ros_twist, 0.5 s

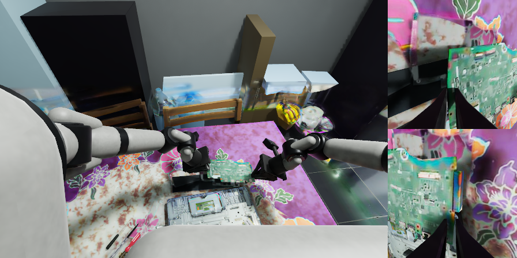R 429 -162 74, 12 51 -85, -3 -86 -51, 9. L 460 12 77, 13 -52 -85, 3 -85 52, 9. Base. Camera 66 58 695, 69 0 -72, 0 -100 0

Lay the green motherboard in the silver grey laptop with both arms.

right_twist: {linear: {x: -0.113, y: 0.055, z: -0.003}, angular: {x: 0.01, y: 0.02, z: 0.10}}
right_gripper: {position: 0.009}
left_twist: {linear: {x: -0.140, y: 0.063, z: -0.014}, angular: {x: 0.03, y: 0.03, z: 0.10}}
left_gripper: {position: 0.008}
cmd_vel: {linear: {x: 0.000, y: 0.000}, angular: {z: 0.000}}
